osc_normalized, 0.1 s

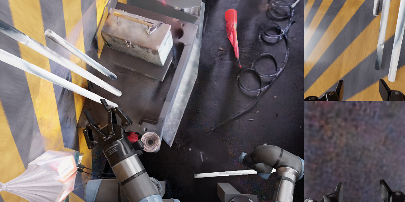R 299 -540 138, 11 -3 -99, 98 19 10, 58. L 408 268 1718, 85 53 -3, -52 83 -20, 57. Camera 298 4 2526, 16 13 -98, 3 -99 -13

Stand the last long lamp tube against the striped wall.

[-0.169, 0.060, -0.076, 0.010, 0.029, -0.019, -0.33, 0.000, 0.000, 0.000, 0.000, 0.000, 0.000, -0.32]
